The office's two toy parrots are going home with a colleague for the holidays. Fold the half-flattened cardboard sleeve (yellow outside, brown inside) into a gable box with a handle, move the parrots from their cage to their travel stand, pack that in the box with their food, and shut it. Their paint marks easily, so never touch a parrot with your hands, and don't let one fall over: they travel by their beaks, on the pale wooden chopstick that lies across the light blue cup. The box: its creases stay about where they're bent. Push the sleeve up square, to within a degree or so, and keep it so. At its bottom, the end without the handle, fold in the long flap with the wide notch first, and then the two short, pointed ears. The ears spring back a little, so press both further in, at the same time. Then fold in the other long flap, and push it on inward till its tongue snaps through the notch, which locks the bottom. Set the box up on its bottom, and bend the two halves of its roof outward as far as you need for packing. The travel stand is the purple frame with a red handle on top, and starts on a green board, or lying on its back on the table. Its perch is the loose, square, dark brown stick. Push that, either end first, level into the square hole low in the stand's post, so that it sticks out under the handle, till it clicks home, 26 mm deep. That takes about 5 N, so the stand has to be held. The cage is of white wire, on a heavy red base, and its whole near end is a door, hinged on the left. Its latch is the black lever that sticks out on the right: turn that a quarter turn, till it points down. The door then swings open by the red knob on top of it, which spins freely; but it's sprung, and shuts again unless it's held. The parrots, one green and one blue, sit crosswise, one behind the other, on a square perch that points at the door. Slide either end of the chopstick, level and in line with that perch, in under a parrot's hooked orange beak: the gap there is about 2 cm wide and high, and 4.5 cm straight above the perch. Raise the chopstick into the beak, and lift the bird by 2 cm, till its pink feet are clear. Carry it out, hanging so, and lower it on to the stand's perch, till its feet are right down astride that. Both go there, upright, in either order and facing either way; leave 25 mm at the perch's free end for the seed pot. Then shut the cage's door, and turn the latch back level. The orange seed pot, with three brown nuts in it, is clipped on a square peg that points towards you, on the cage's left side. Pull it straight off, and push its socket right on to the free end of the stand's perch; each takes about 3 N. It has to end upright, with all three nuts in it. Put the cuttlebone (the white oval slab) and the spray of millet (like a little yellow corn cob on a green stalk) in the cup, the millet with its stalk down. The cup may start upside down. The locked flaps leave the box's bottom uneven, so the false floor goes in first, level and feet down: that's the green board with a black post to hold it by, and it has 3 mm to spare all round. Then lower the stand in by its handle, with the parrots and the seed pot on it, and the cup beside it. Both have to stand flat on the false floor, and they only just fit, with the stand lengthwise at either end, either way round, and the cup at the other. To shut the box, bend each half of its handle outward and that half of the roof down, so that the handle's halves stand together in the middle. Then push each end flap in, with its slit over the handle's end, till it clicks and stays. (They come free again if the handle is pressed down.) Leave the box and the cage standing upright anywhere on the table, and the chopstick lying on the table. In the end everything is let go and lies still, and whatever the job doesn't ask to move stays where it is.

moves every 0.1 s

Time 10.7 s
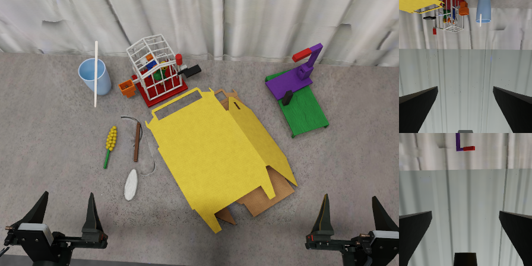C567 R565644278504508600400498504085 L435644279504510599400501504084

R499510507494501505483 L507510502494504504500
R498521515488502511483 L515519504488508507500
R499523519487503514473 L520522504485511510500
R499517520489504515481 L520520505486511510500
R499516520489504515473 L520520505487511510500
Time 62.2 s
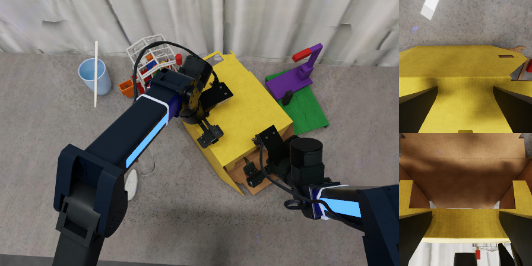C567 R533695317460568561416501445084 L497687333522596514446500584084

R493503465498500499500 L494517487493500504500
R497501477 L494517487493500504500
R491504480499501499500 L494517487493500504500
R484506477 L494517487493500504500
R478509471 L495517487494500503500
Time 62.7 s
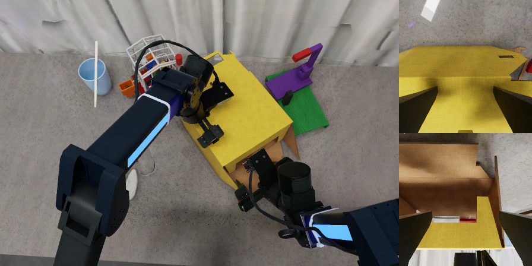C567 R527698303461571559417500444084 L497687333522597513446500584084

R486504483 L494517487494500503500
R497515496 L494517487494500503500
R504529503 L494517487493500504500
R505535503 L494517487493500504500
R512517517 L494517487494500503500
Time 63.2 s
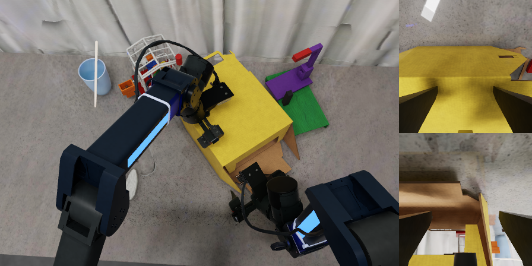C567 R526709300462571559416500446084 L497687333522597513446500584084

R518502529 L494517487494500503500
R516498524 L495517487494500503500
R509500522 L495517487493500504500
R506500529 L494517487493500504500
R505500523 L494517487494500503500
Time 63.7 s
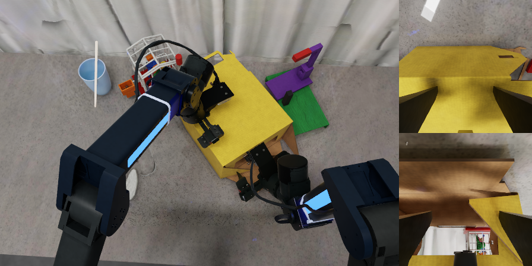C567 R530708313460570559417499445084 L497687333522597513446500584084

R517493507 L494517487494500503500
R529486496 L494517487494500503500
R535481492500500499500 L494517487493500504500
R521489492 L494517487493500504500
R520492500 L494517487494500503500
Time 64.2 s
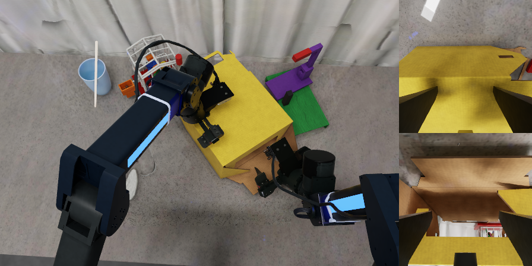C567 R541702314463570561415501447084 L497687333521597513446500584084

R526492507 L494517487494500503500
R533487514 L494517487494500503500
R522491509 L494517487493500504500
R516508506 L494517487493500504500
R517523506 L494517487493500504500
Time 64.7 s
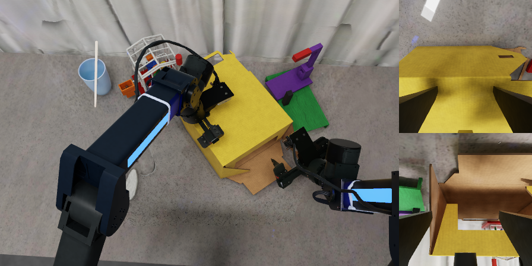C567 R552700319462570560416501446084 L497687333522597513446500584084

R515521505 L494517487494500503500
R494515499 L494517487494499503500
R475515494 L494517487494499503500
R464512495 L494517487493500503500
R463505501 L494517487493500504500
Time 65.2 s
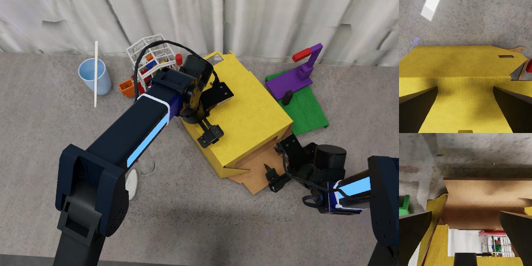C567 R549709318462571559417501445084 L497687333522597513446501584084

R473499504 L494517487494500504500
R481505490502501502500 L494517487494500503500
R485511475504501503500 L494517487494500503500
R488511476504501503500 L494517487493500504500
R495502492503501502500 L494517487493499504500
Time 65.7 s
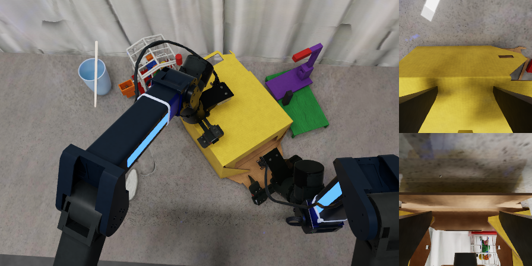C567 R538712311459568561417500444084 L497687333522597513446500584084

R500497502502501501500 L494517487494499503500
R497499508502501501500 L494517487494500503500
R492500514503501502500 L494517487494500504500
R489501518503501502500 L494517487493500504500
R487500519503500502500 L494517487493500504500
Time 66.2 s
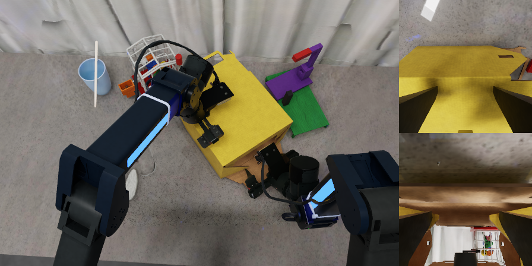C567 R535712317459565564416501445084 L497687333522597513446500584084

R487499520503500502500 L494517487494500503500
R487499519503501503500 L494517487494499503500
R492499511502501502500 L494517487494500503500
R497499505 L494517487493500504500
R507494490497500498500 L494517487493500504500
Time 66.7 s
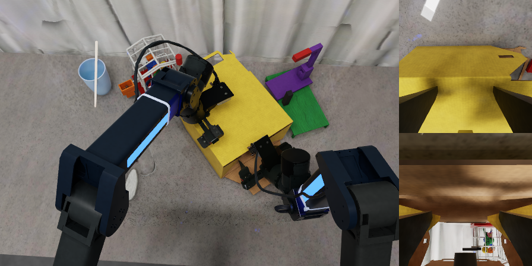C567 R532712321458563565416500446084 L497687333522597513446500584084

R516490478493500495500 L494517487493499504500
R521489471490500493500 L494517487494499503500
R523495467487500492500 L494517487494500503500
R523498464486500491500 L494517487494500503500
R519500470488500492500 L494517487494500504500
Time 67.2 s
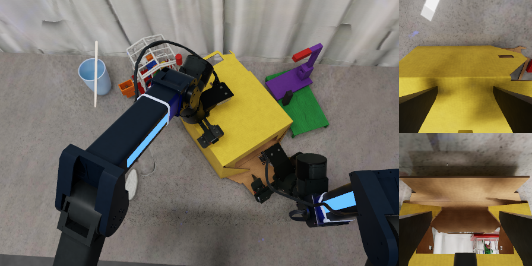C567 R541707309465576555416501446084 L497687333522597513446500584084

R517504473487500492500 L494517487493500504500
R515506475487500492500 L494517487493500504500
R515507477488500492500 L494517487494499503500
R509505485492500495500 L494517487494499503500
R506508491494500496500 L494517487494500503500
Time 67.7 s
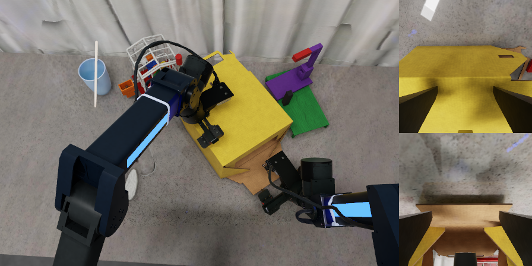C567 R546709301473586542416500446084 L497687333522597513446500584084

R504509494495500496500 L494517487493500504500
R504511494494500496500 L494517487493500504500
R503510494494499496500 L494517487493500504500
R503509495495499497500 L494517487494500503500
R503508494496500497500 L494517487494499503500
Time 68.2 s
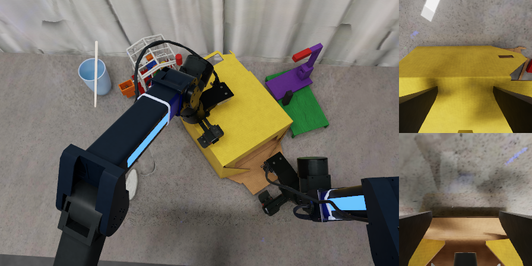C567 R547713299477591536416501445084 L497687333522597513446500584084

R503509494495500497500 L494517487494499503500
R502508495496500497500 L494517487494500504500
R501505496497500498500 L494517487493500504500
R501502497 L494517487493500504500
R501501498 L494517487494500503500
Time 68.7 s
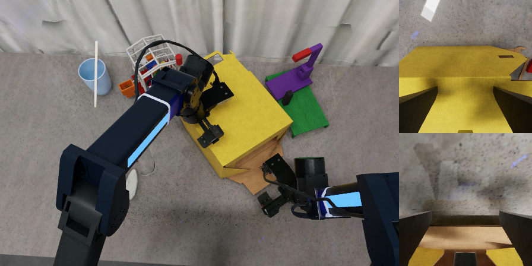C567 R548715298480592532416501445084 L497687333522597513446500584084

R501501498 L494517487494500503500
R501501498 L494517487494499503500
R501501498 L494517487493499504500
R501501498 L494517487493500504500
R501501498 L494517487493500504500
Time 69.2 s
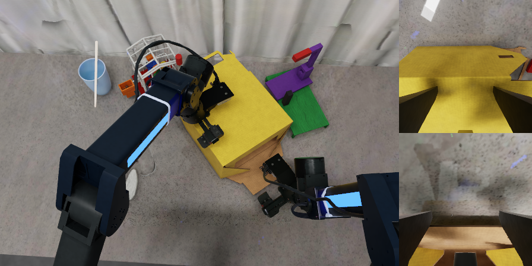C567 R548715298480593532416501445084 L497687333522597513446500584084

R501501498 L494517487494500503500
L494517487494500503500
L494517487494499503500
L494517487493499504500
L494517487493500504500
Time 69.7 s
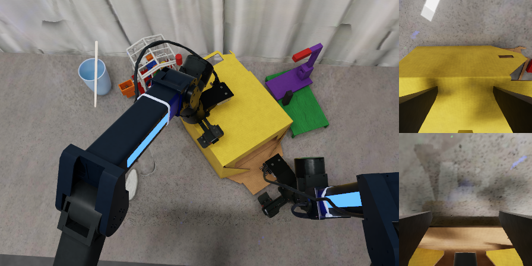C567 R548715298480593532416501445084 L497687333522597513446500584084

L494517487494500504500
L494517487494500503500
L494517487494500503500
L494517487494500503500
L494517487493499504500
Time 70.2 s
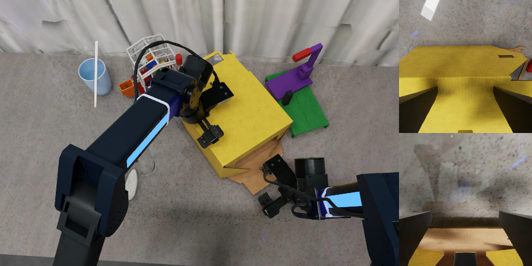C567 R548715297480593532416501445084 L497687333522597514446500584084

L494517487493499504500
L494517487494500504500
L494517487494500503500
L494517487494500503500
L494517487493500504500
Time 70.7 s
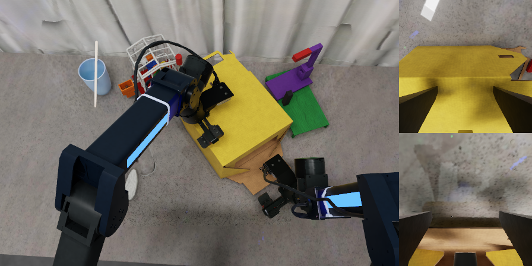C567 R548715297480593532416501445084 L497687333522597513446500584084

L494517487493499504500
L494517487494499503500
L494517487494500503500
L494517487494500504500
L494517487493500504500
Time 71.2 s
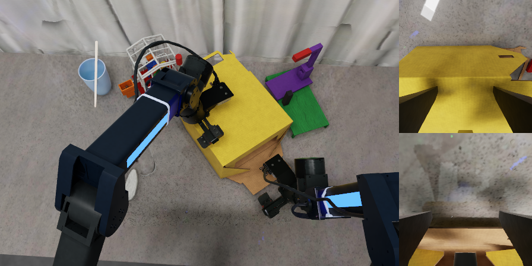C567 R548715297480593532416501445084 L497687333522597513446500584084

L494517487493500504500
L494517487494500503500
L494517487494499503500
L495517487494499503500
L494517487493500504500
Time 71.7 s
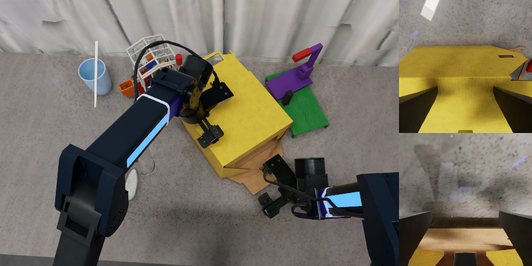C567 R548715297480593532416501445084 L497687333522597513446500584084

L494517487493500504500
L494517487494500504500
L494517487494500503500
L494517487494500503500
L494517487493499503500
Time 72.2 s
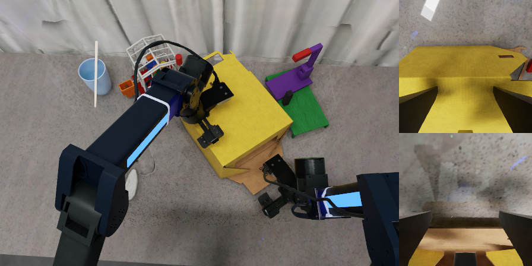C567 R548715297480593532416501445084 L497687333522597513446500584084

L494517487493499504500
R496501507501500501500 L494517487493500504500
R493502513502500502500 L494517487494500503500
R491499516503500502500 L494517487494500503500
R489496516504500503500 L494517487494500503500
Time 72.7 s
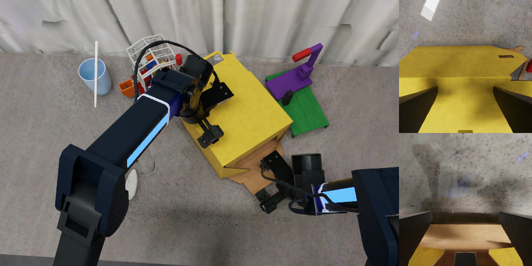C567 R547716301480592533416501445084 L497687333522597513446500584084

R488486517506500505500 L494517487493500504500
R486476520509500507500 L494517487493499504500
R483470526516500511500 L495517487494499503500
R480469529521499514500 L495517486494500503500
R481473528521499514500 L495517486494500504500
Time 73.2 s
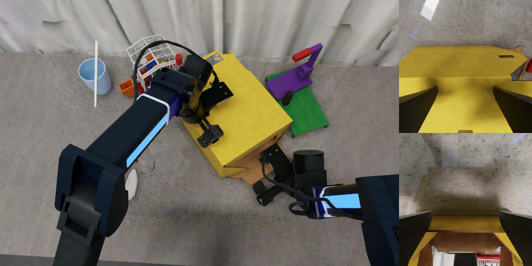C567 R542709307471584546416501445084 L497687334522597514446500584084

R480474530521499515500 L495517486493500504500
R478476535522500515500 L495517486493500504500
R479481536521500513500 L495517486493500504500
R483490529514501508500 L495517486494500503500
R483488528511500506500 L495517486494500503500
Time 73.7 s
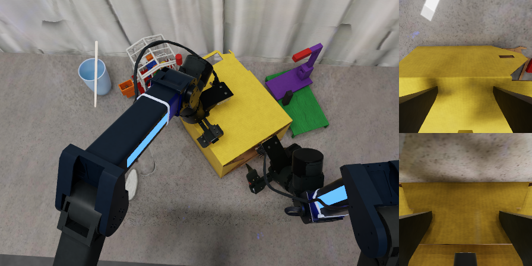C567 R536705317459566563416500445084 L497687334522597514446500584084

R485491525508500504500 L495517486493500504500
R487494523507500504500 L495517486493500504500
R488495522506500503500 L495517486493500504500
R487495523506501503500 L495517486494500503500
R491493517505501502500 L495517486494500503500
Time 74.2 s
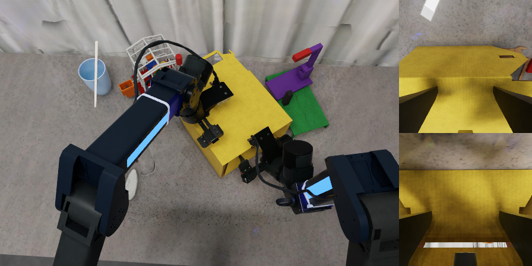C567 R530706325456561566416499445084 L497687334522597514446500584084

R495492512505501502500 L495517486493500504500
R505492497503501500500 L495517486493500504500
R513493484501501499500 L495517486493500504500
R513495482 L495517486494500503500
R515499480499500498500 L495517486494500503500
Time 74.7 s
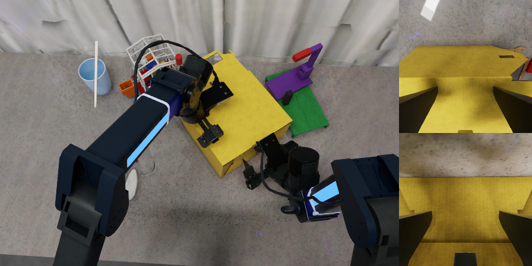C567 R534705319458562566416500446084 L497687334522597514446500584084

R514498478499499498500 L495517486493500503500
R514498479499499499500 L495517486493500504500
R507498488 L495517486493500504500
R505497491500499500500 L495517486494500503500
R505496491500499499500 L495517486494500503500
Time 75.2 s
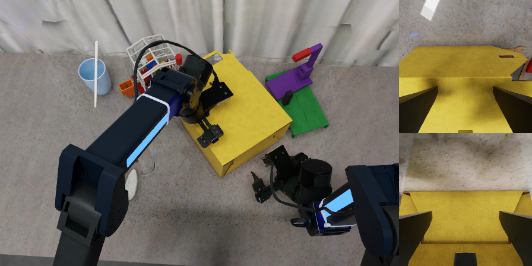C567 R540705311459565564416500446084 L497687334522597514446500584084

R506498490 L495517486493500504500
R505499491500499500500 L495517486493500504500
R504498493500499500500 L495517486493500504500
R503497496 L495517486494500503500
R502498495 L495517486494500503500
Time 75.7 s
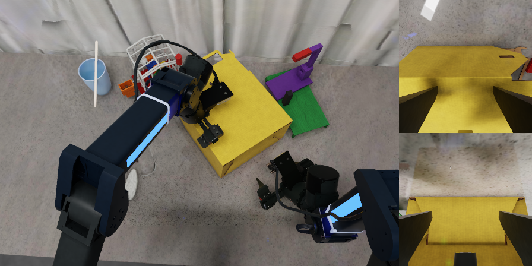C567 R542706307460567563416501446084 L497687334522597514446500584084

R503498494500499500500 L495517487493500504500
R503497496 L495517486493500504500
R501497498 L495517486494500503500
R499498499 L495517486494500503500
R498497500 L495517486493500504500
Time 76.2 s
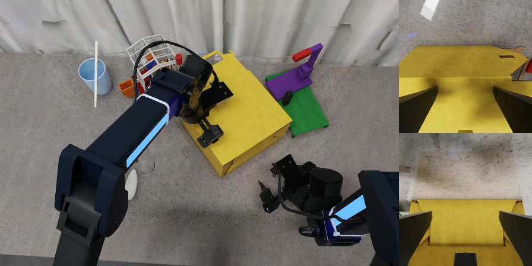C567 R544706305461567562416501446084 L497687334522597514446500584084

R498497501 L495517486493500504500
R498497501 L495517486493500504500
R498497501 L495517486494500503500
R498497501 L495517486494500503500
R498497501 L495517487493500503500
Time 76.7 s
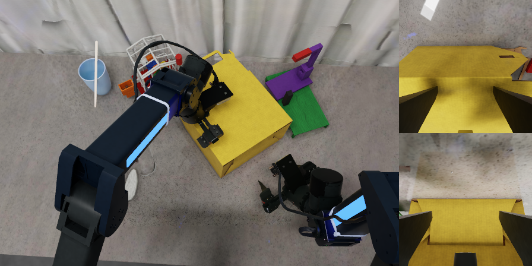C567 R544706305460567562416501446084 L497687334522597514446500584084

R499498501 L495517486493500504500
L495517486493500504500
L495517486494500503500
L495517486494500503500
L495517487493500503500
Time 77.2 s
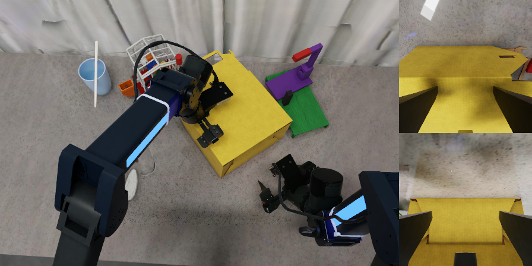C567 R543705305460567562416500445084 L497687334522597514446500584084

L495517486493500504500
L495517486493500504500
L495517486494500503500
L495517486494500503500
L495517487493500503500
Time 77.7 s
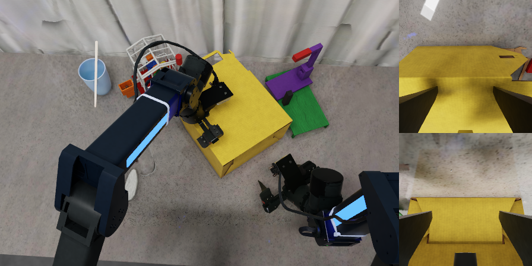C567 R543705306460567563416501445084 L497687334522597514446500584084

L495517486493500504500
L495517486493500504500
L495517486494500503500
L495517486494500503500
L495517487493500503500
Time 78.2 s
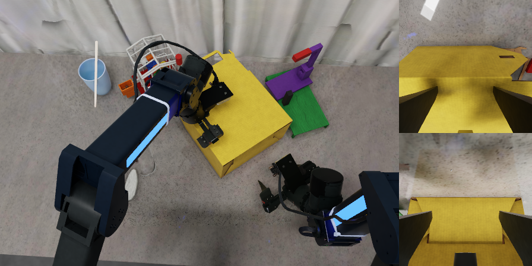C567 R543705306460567563416501445084 L497687334522597514446500584084

L495517486493500504500
L495517486493500504500
L495517487494500503500
L495517486494500503500
R513494501497498501460 L492504488496501502500
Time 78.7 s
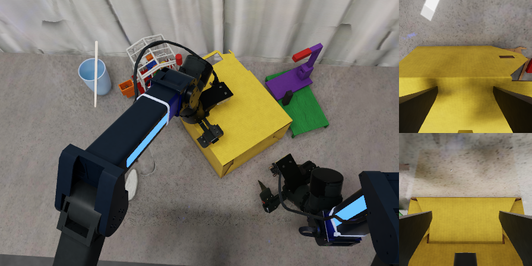C567 R544705306459567562416500445077 L497687333522597514446500584084

R526488502494497502460 L490490489497501500500
R534486500492496503470 L487479491499501499500
R522494494492495503489 L492477496
R518491497493496505462 L494481502504502494481
R519484503494496507465 L490489500505504490481
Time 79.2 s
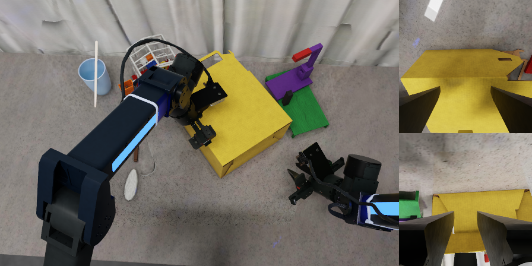C567 R557698309454569556419492443019 L493682329526596512448503585072

R525477508495497508478 L490491500506505488488
R515486502495497506500 L494490504506504490500
R508492510495497505496 L496492504506505490481
R507494522495497506500 L495494501505506489481
R511492530496498507500 L493495501506506488489
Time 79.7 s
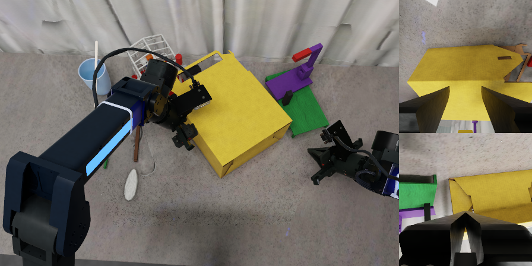C567 R566690318446567552421483441000 L488681328542590515455506589047

R507496518496499505500 L495494502505504491500
R501500519496498505500 L495494503506504490481
R498503528495498505500 L494494501506505489481
R498504534495498505500 L494494501506506487489
R497504523496499504500 L495494502505505490500
